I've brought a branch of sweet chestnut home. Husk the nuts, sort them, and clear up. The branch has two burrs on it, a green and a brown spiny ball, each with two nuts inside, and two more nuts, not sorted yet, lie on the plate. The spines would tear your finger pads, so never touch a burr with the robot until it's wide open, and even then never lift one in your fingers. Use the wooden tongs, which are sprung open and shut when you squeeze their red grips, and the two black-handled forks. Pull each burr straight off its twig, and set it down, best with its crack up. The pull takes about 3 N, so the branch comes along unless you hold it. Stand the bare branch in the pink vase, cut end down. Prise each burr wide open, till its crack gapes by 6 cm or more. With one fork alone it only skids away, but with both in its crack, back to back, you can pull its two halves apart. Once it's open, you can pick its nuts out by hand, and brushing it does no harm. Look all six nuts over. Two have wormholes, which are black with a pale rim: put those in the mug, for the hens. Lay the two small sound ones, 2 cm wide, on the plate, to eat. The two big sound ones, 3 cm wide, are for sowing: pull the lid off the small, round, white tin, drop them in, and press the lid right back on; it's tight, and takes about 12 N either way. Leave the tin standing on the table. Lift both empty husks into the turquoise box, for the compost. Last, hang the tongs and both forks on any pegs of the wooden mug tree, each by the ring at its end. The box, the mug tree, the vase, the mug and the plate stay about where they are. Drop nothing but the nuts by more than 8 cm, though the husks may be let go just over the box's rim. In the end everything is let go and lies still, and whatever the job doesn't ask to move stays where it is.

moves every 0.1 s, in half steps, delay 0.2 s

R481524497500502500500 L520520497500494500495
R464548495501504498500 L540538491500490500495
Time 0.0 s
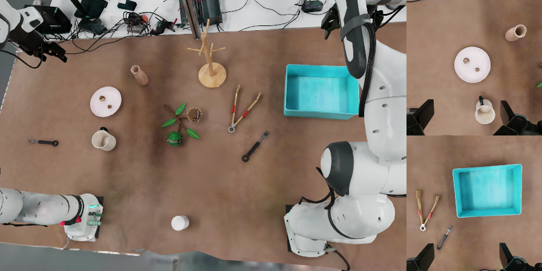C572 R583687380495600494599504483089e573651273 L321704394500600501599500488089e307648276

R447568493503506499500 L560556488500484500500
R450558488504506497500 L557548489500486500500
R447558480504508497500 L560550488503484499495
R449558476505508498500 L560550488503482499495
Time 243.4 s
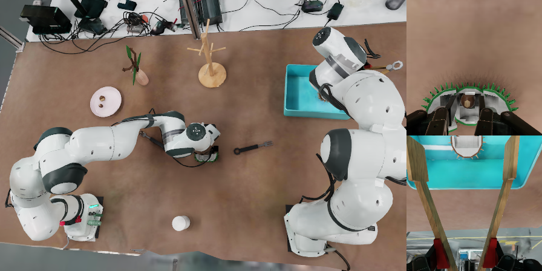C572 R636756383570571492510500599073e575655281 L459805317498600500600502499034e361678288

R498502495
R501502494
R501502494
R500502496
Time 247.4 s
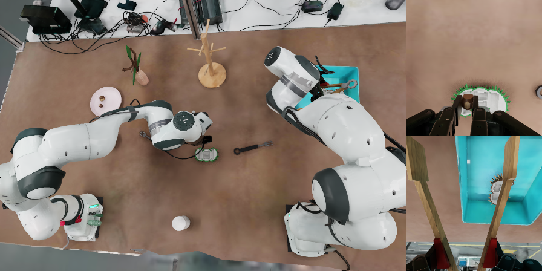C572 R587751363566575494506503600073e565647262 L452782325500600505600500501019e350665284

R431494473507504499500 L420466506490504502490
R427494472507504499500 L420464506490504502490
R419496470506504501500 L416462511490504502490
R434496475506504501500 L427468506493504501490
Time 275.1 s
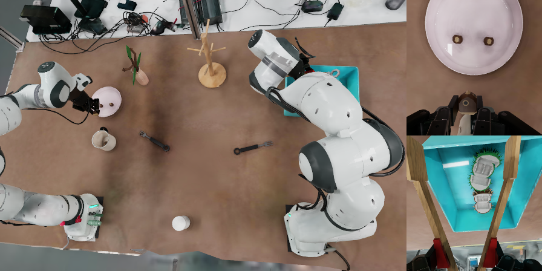C572 R577752380567573491516497599073e561655280 L319784369503599486599499511029e308649281

R441478479496470491500 L509476430497524505490
R436478481496468491500 L509476426495526506490
R426476482497464489500 L513476414495530506490
R445480481496472494500 L507480438497522505490
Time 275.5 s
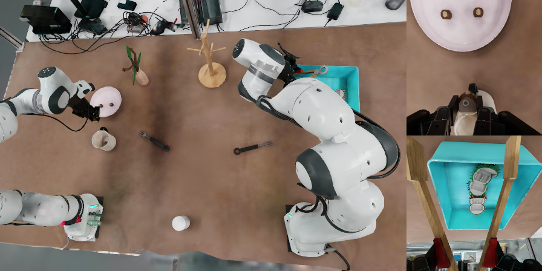C572 R565749380572570502500497600073e558654278 L322781356501598480600498498029e307646272

R442480482497470492500 L504486444499522506490
R439480482497466492500 L501492445499522506490
R430480484498462490500 L503496441496522507490
R416482484499460488500 L503506445496520507490
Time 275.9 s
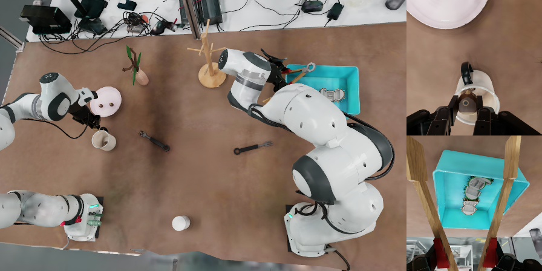C572 R555746380573567511488497599073e556653276 L325779347499597477599498489029e307645266

R412484484499458488500 L502514456499518506490
R413486485499460488500 L499520466499516506490
R414488487499460488500 L497532480502514505490
R416490488499458488500 L495544493504510506490
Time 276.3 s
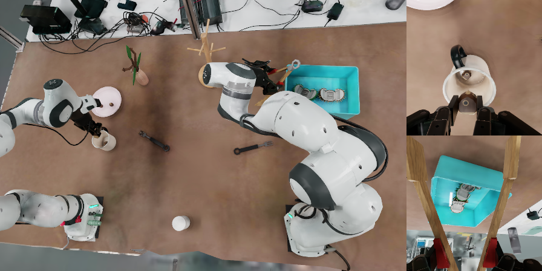C572 R541744380574562525471497596073e553653274 L327780338497596474598498481029e307644262

R417492491498458490500 L494552504506508505490
R414496492500458491500 L495542511506506505490
R411500495500458491500 L496532516506506505490
R412502496502458492500 L499520520506506505490
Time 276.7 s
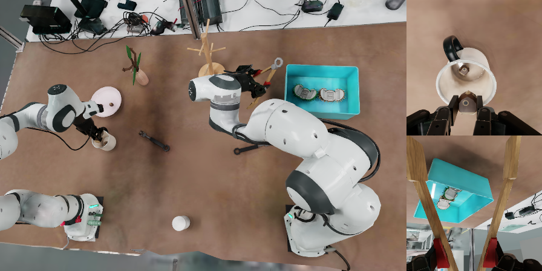C572 R527741380572557539454497589073e550653272 L327784334496596472598498478029e307644262

R410508496502458492500 L500514522507506504490
R408512495500456491500 L500510522507506504490
R408516495500458491500 L498510521507506504490
R405520496500458491500 L499510520507504504490
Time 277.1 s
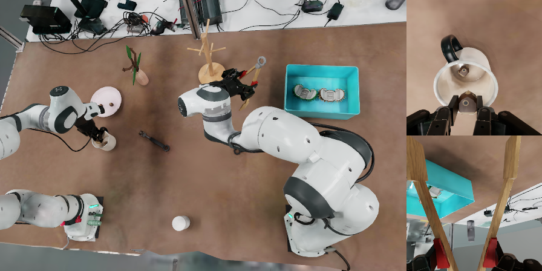C572 R511739380565551556437496578073e547653270 L326786333496596472597498477029e307645263

R403522497502458492500 L499510520507504504490
R404524498502458492500 L499510520507504504490
R405526496502458492500 L499510520507504504490
R403528495502458492500 L499510520507504504490
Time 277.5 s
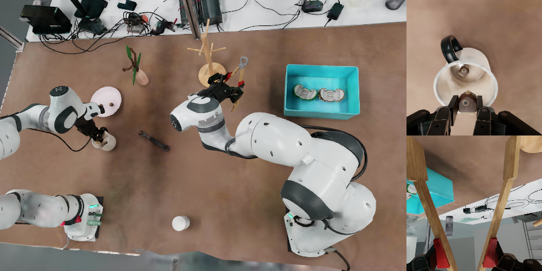C572 R497739381556546569424496564073e545654270 L326786333496596472597498477029e307645263

R404528494502460492500 L499510520507504504490
R404530494504460493500 L499510515504504505490
R402532495504458493500 L499508511
R405532496503460495500 L499506506
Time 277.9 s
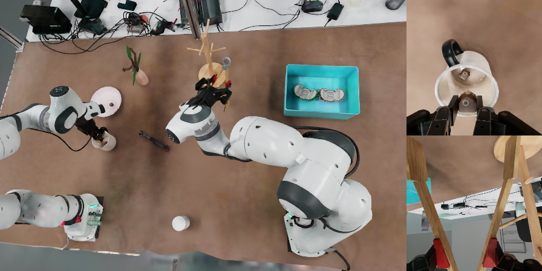C572 R484740382545541579414497551073e542655271 L326787335495596474597499476029e308645264

R407536502505462496500 L499504506
R411536506505464496500 L499502506
R431536507501472498500 L499500506
R444538516498478499500 L499500506
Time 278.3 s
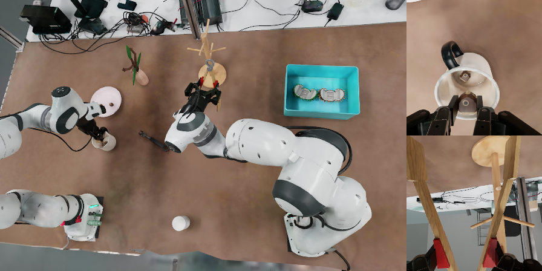C572 R469741383530534589405499532073e539657273 L326787335494596474597499475029e308645264

R453536525498480499500 L499500506
R459534526497482501500 L499500506
R472536528496486500500 L499500506
R482536527495490502500 L499500506
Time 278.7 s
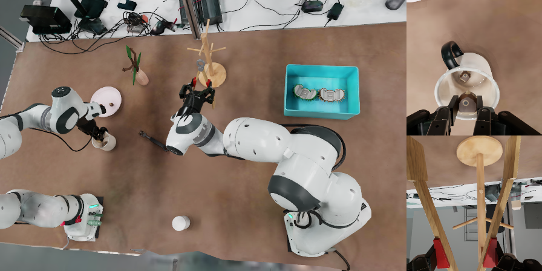C572 R463744386522531592403500523073e538659276 L326787335494597475597499474029e308645264

R488534523495492502500 L500500504
R492532520495494502500 L500500504
R491530518495494502500
R492530516493492501500
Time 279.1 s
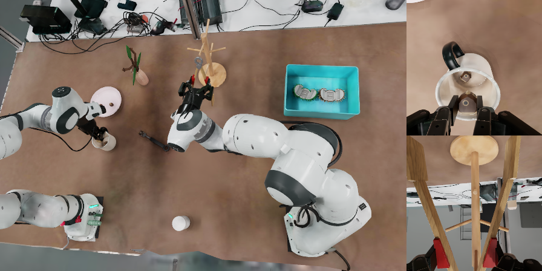C572 R462745389521531593402500522073e537661278 L326788335493597475597500475029e308645265

R492530516493492501500
R492528512493492501500
R492526507493494501500
R490524502493494501500
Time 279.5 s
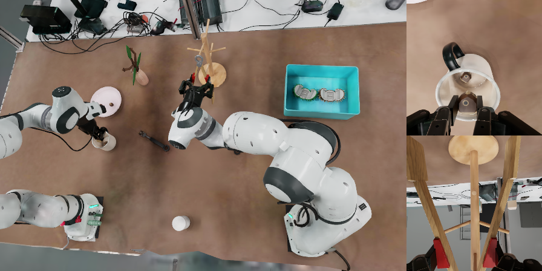C572 R462746392521531593402500521073e536662279 L326788336493597475597500475029e308645265

R489524499493494501500
R490522497493494501500
R490524497493492501500
R491524495493492501500
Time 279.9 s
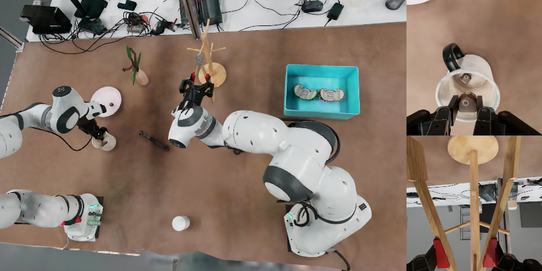C572 R462746393521531593402500522073e536663280 L326788336493597475597500475029e308645265

R491524495493494501500
R493522496493494501500
R493522496493494501500
R493522496493494501500
R493522496493494501500
R493524496493494501500
R496520495496494500500
R498514495
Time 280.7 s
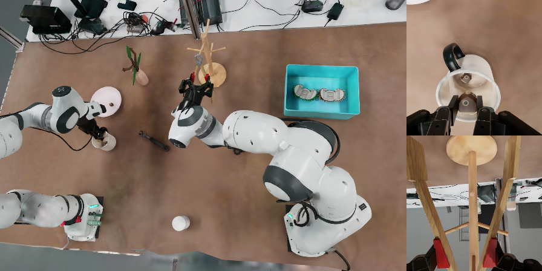C572 R461747393519532593402500520073e536663280 L326788336493597475597500475029e308645265

R496510494
R496508494
R496506494
R496506494
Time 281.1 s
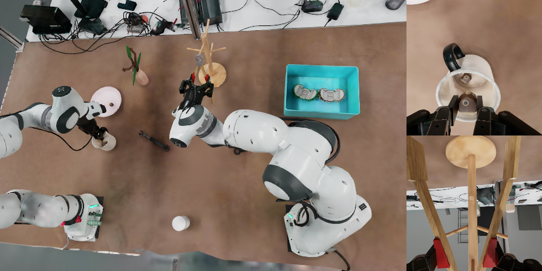C572 R461749393519533593402500520073e536663280 L326788336493597475597500475029e308645265

R496506494
R499506493
R501504494
R503502495
R503502495
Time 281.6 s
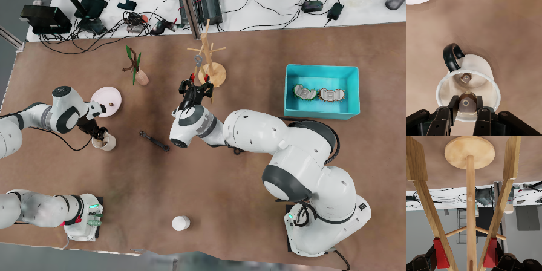C572 R460749393518533593402500519073e536663280 L326788336493597475597500475029e308645265

R503502495
R503500495
R505500496
R504500497
R504500497
R504500497
R502500496
R503500495
R502500496 L500498500500500500515
R502500496 L500498500500500500515
R504498497 L500498500500500500515
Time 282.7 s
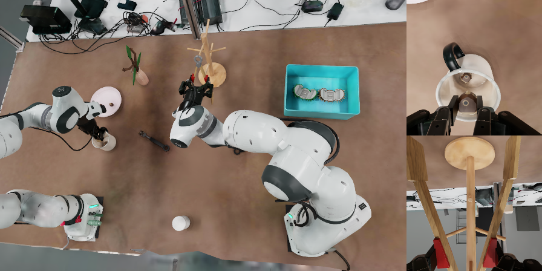C572 R460749393517533593402500518073e536663280 L326788336493597475597500475029e308645265

R504498497 L500498500500500500507
R504498497
R502498496
R502498496
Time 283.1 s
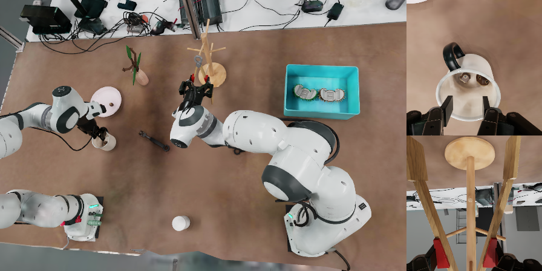C572 R460750393517533593402500518073e536663280 L326788336493596475597500475044e308645265

R502498496
R504498497
R504498497
R504498497
R504498506 L500476500
R504500513 L500458500
R505502521502500501500 L499444502
R503502517 L499454502
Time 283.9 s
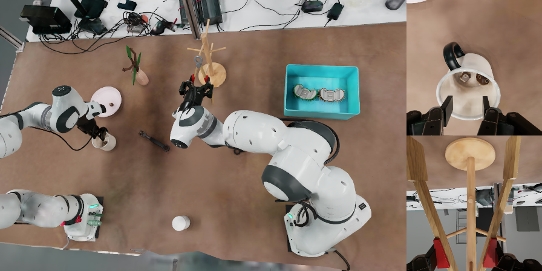C572 R461750393517533593402501518073e536663280 L326786336493596474597500475044e308645264

R500504518 L500460500
R496506516502500501500 L499468497
R496506516 L499472497
R495508518 L501474498
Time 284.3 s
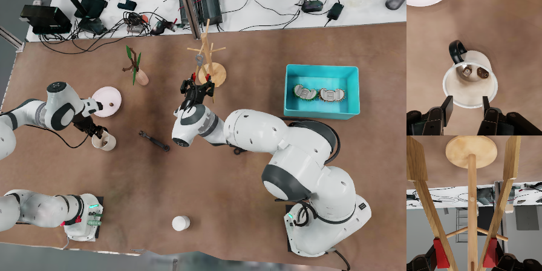C572 R462750395517532593402501518073e536663280 L326779336493596474597501476044e307644260

R495510518 L501476498
R494510517502500501500 L501478498
R493510519 L500480500
R493510519 L502480501
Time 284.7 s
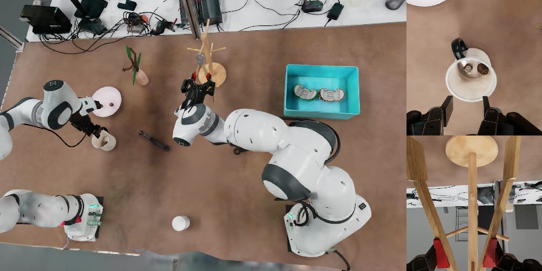C572 R462750396517531593402501518073e536663281 L326775336493596474597501476044e306644256

R492508516 L502486501
R490506515 L502492501
R490504515
R490504515
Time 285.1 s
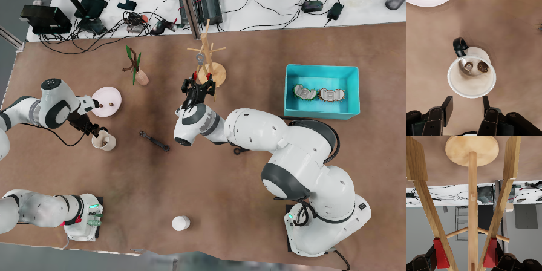C572 R463750396517531594402501517073e536663281 L326773336493596475597501476044e306644255

R490504515
R490504515
R488504514
R491506513
R493506510
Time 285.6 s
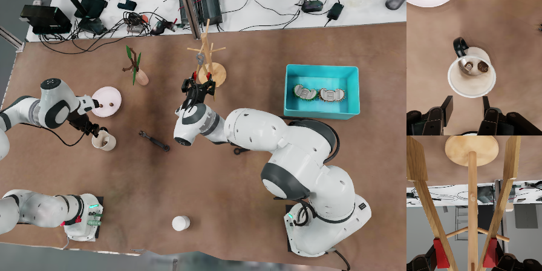C572 R462750397517531594402501517073e536664281 L326773336493596475597501476044e306644255

R495504506
R495502504
R495502504
R496502503
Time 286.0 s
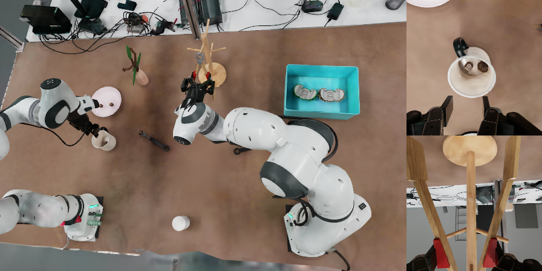C572 R462751398517531594402500518073e535664282 L326773336493596475597501475044e306644255

hold
hold
hold
hold
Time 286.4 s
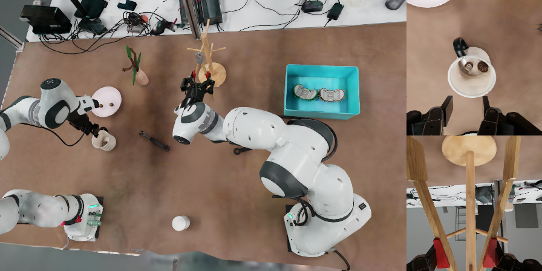C572 R462751398517531594402500518073e535665283 L326773336493596475597501475044e306644255

R501504507
R503506515
R504508522
R507512530
R507514535
R507514535
R507514535
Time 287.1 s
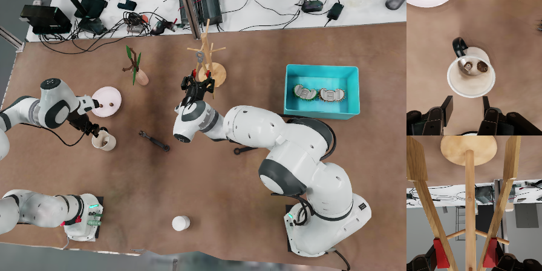C572 R462752401517531594402500518073e535666284 L326773336493596475597500475044e306644255

R506514532
R503512529
R501508521
R500506518
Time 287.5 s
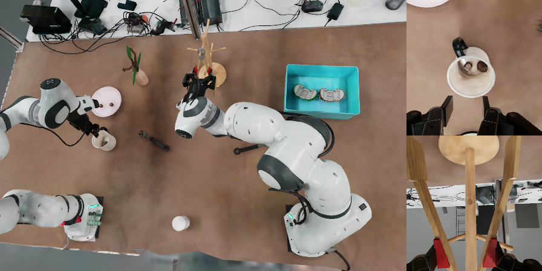C572 R463754405517531594402500518073e534668286 L326773336493596475597500475044e306644255

R500506518
R503506520
R504508522
R504506518
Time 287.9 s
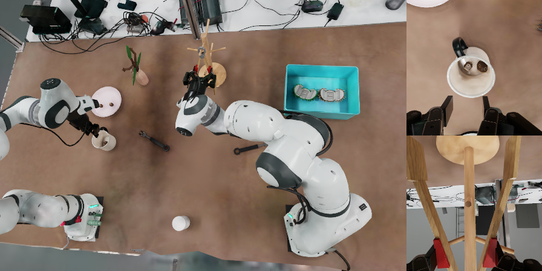C572 R463755408517531594402500518073e534670288 L326773336493596475597500475044e306644255

R503504513
R501502507
R500500504
hold
